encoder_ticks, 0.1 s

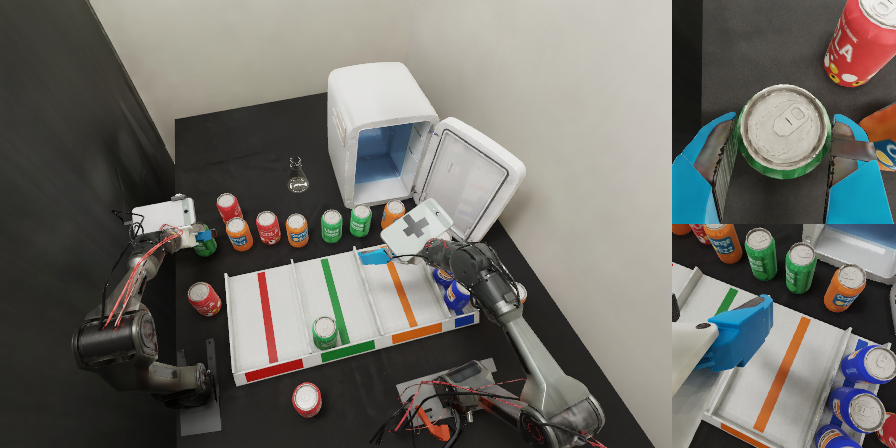R joints 4 62 -64 14 52 120, 296 -129 231, 58 40 -71, 57 -82 0, 88. L joints 85 87 -53 -5 25 144, 424 389 86, 59 9 -80, 16 -99 0, 57. Camera -131 -11 971, 56 -2 -83, -1 -100 2
2093,2753,1318,2210,2642,3411,88,3017,3033,1450,1988,2328,3681,57

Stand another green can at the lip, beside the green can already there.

2097,2761,1300,2151,2627,3486,89,3006,2974,1428,1983,2372,3690,28
